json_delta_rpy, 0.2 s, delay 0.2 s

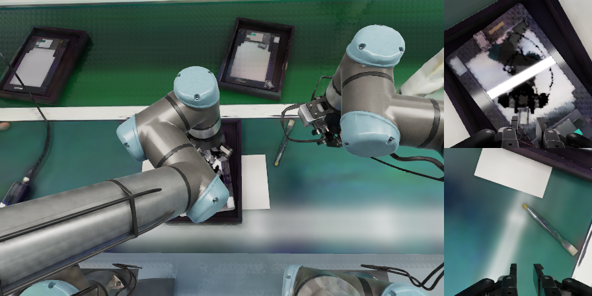R 389 -236 131, 0 0 -100, 94 34 0, 23. L 367 46 70, 0 0 -100, 52 85 0, 26. Camera 74 -14 779, 40 3 -91, 0 -100 -4

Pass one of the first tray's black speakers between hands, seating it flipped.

{"left": {"position": {"x": -0.1, "y": -0.7, "z": -5.3}}}
